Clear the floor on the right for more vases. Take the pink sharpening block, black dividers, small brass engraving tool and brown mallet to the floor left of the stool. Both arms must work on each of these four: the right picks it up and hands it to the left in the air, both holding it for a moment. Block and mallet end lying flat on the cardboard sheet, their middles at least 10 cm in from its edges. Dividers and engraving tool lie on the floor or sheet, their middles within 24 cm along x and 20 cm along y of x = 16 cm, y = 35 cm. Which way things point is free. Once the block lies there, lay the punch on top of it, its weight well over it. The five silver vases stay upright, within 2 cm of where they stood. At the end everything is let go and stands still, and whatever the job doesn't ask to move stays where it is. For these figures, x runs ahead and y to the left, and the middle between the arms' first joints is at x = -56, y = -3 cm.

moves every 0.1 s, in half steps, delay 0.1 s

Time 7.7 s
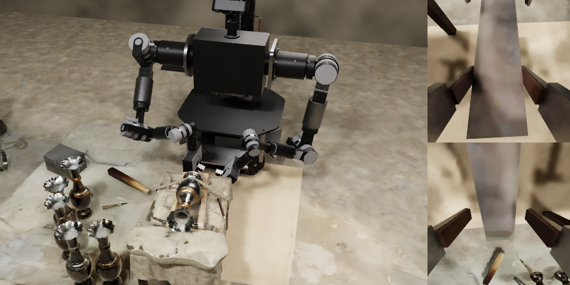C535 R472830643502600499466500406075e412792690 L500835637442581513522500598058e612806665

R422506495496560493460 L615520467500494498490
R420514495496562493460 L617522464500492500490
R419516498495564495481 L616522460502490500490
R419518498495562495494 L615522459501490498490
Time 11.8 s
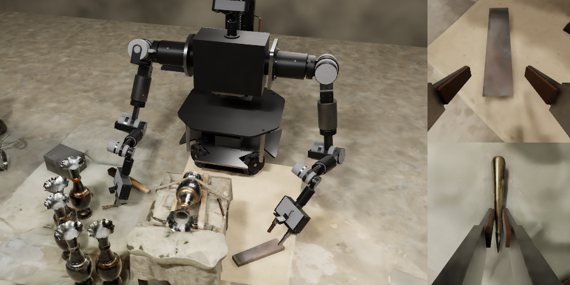C535 R379860635468594488465500594011e400807726 L561845568447581475457500590076e642802659

R527456499500482500490 L478488528500508498465
R556460500500460500490 L458478554500514498487
R583468502500442500490 L441470577500520498500
R592476504500440500490 L433464587500524498500
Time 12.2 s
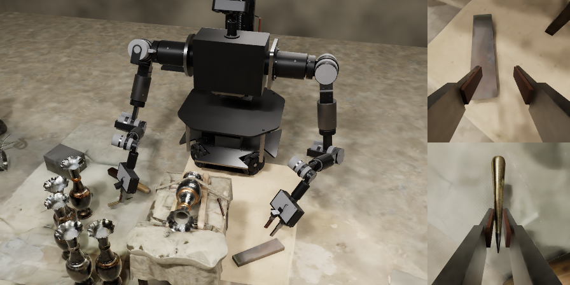C535 R389852635472594481444500583011e400808728 L554842578446582479465500594043e640803660

R594482503500440500490 L429460594500526498500
R588484505500442500490 L427458597500526498500
R580484505500444500490 L427458597500524498500
R583484504500442500490 L430460598498524499500
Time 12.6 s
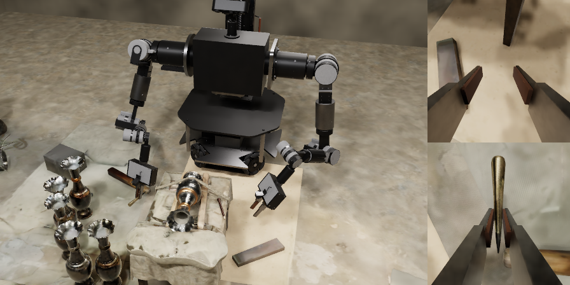C535 R410848636484594470412500548011e398809732 L538833599445583490484501599043e634805661

R592484504500440500490 L431460602498526499500
R594484505498438500490 L426466599500528498500
R594484505498438500490 L416472593501530498500
R592484504500438500490 L415480581501530498500
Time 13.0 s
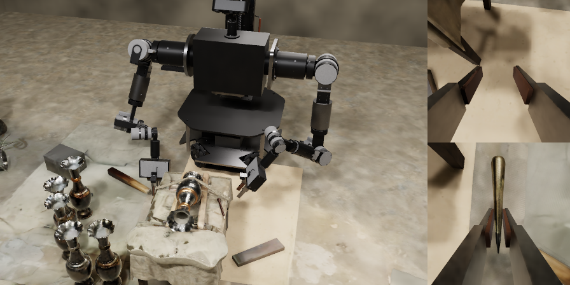C535 R430845637499594466400500502011e395808730 L522826621446584501505502600043e624805661

R592482504500438500490 L419486570501528498500
R594482503500438500490 L440492550501520498500
R594482503500438500490 L458496531500514500500
R594482503500438500490 L479498514500508500500e475500506
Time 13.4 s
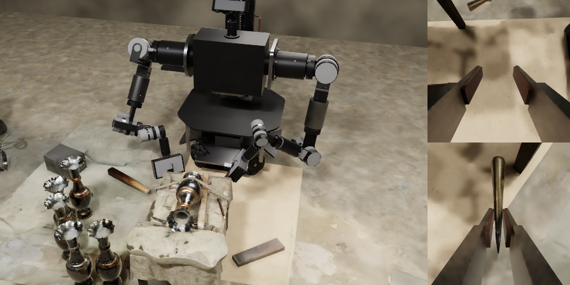C535 R451841638516594470411500454011e395806722 L507823635448585512522500597043e611803658

R594484505500436500490 L496498501e486502510
R594482505500438500490
R594482505500438500490
R585484503498444499490
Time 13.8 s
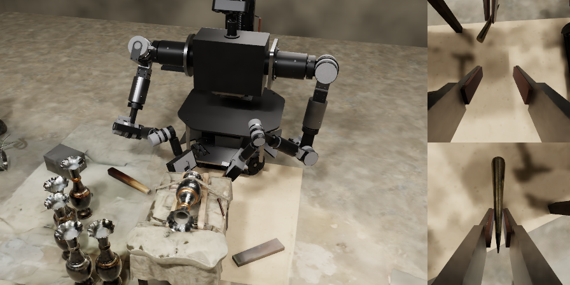C535 R473838640528594481444500417011e399802710 L506823636449585513525500597043e609803658

R575486502498452499490
R550490502500466500490
R531492500500480500490
R515496500500490500490
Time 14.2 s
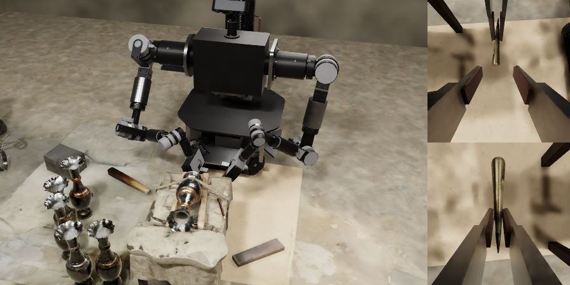C535 R486835640533594491473500404011e405798700 L506823636449585513525500597043e609803658

hold
hold
hold
L488518503
L479534505
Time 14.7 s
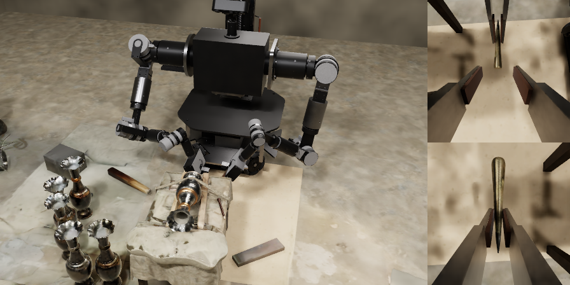C535 R487835640534594492475500403011e405798699 L505824636449585513525500597043e608803659

L475544508
L471548507
L477538506
L485528506
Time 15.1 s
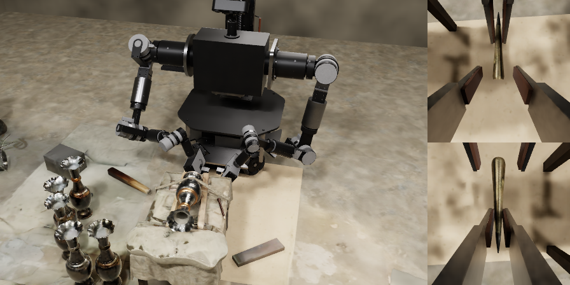C535 R487835640534594492475500403011e405798699 L500833637448585513525500597043e607804662

L493514504500500500460
L499504502500500500460
L498502500500500500482
L500500500500500500484
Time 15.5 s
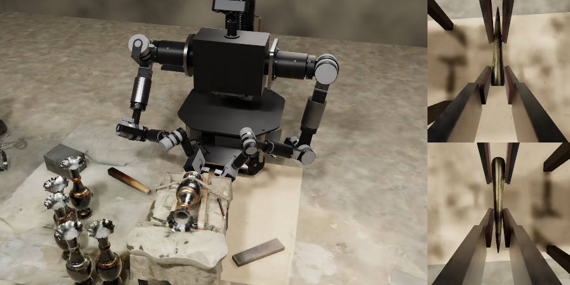C535 R487835640533594492476500403011e405798699 L498836638449585513525500597017e606805663

L500500500500500500484
L500500500500500500484
R500498500500500500520
R500498500500500500520
R498498500500500500508
hold
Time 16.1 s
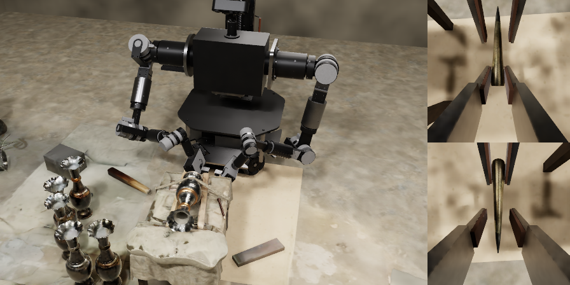C535 R487835640534594492476500403030e405798699 L498836638449585513525500597017e607805663

R482480502500506500500 L525502494
R467462506500512498500 L552502485
R428474508497534495512 L584508475500492500490
R393490510496556493512 L609514466498486500490e588516529
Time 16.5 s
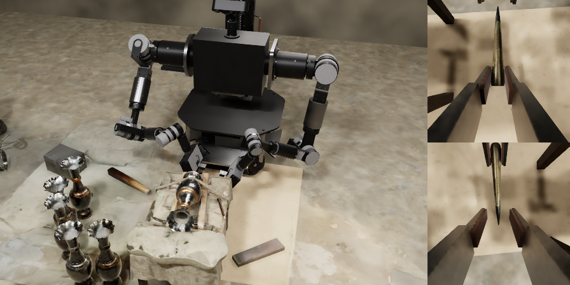C535 R481830641534593488467500406035e401799702 L506836635448585512523500597017e614805663

R380508514496562491500 L615520459498486500490e592512530
R380518514494564491500 L614520455500486500490
R380522516494564493500 L612520445500486498490
R383522517494564493500 L608518436500486498490
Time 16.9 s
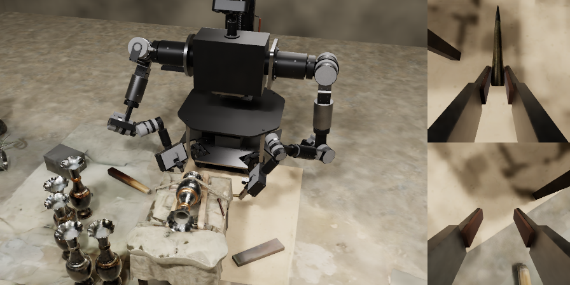C535 R456831643530590467426500432042e389805724 L531840625447584506513501599017e634807668

R381522518493564496500 L604516430500488500490
R381522518491564496500 L604516428500488500490
R381522518491564496500 L603518427500488498490
R381522518491564498500 L599516426500490500490
